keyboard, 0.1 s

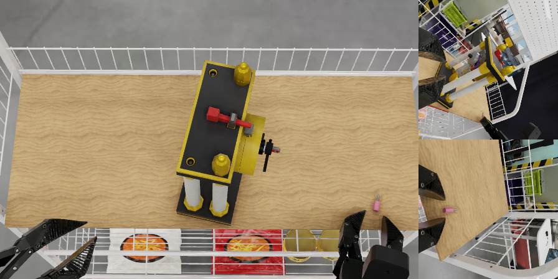R 250 990 243, 27 50 82, 95 0 -31, 26. L -162 838 186, 76 20 62, 50 43 -75, 21. Camera 1025, 0 94 35, 100 0 0

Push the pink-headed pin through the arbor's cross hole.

R> d1 f2 w3
